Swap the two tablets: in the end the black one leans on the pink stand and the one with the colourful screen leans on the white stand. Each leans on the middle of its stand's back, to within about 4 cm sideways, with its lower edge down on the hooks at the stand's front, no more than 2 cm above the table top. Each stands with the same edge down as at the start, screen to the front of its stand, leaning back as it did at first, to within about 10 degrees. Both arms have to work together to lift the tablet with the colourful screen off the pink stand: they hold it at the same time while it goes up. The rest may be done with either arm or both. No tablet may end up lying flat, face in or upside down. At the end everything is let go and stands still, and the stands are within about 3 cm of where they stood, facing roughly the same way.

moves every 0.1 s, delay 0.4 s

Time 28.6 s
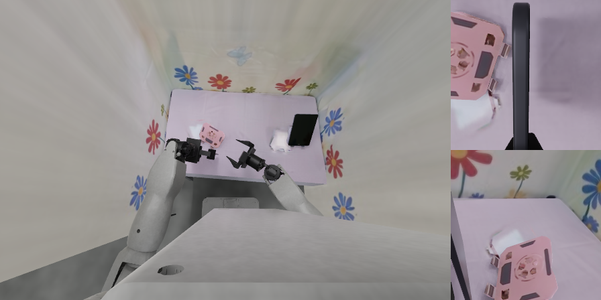C573 R510681309421523558549467580089e597640182 L471686305521595523482527405006e436642187 E500572

R513499497 L509505477497483499495
R507502498 L507502486498490499495
R504504499 L506502488499491500495
R503504499 L504502489500490500495
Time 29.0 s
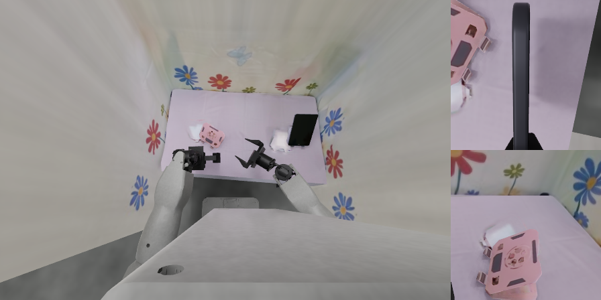C573 R520676309422523558549467580089e603637180 L474688297514596525504524403006e444641178 E500572

R503504500 L504502488499489500495
R503504500 L505503489498494499495
R502504500 L502502492499495500495
R502503500 L500501496500494500495
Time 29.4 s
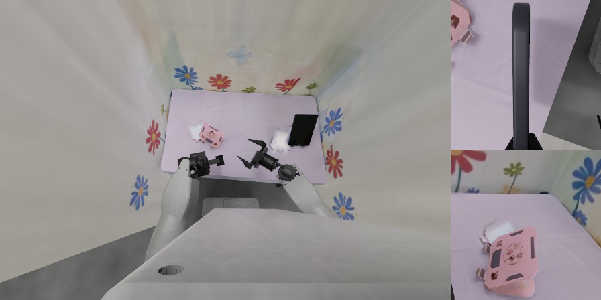C573 R522675308421523557549466581089e606636179 L476689292511596525520522405006e452640171 E500572

R501502500 L501501493499493500495
L503502491499493499495
L502502492499494500495
L501501493499494500495e502496494
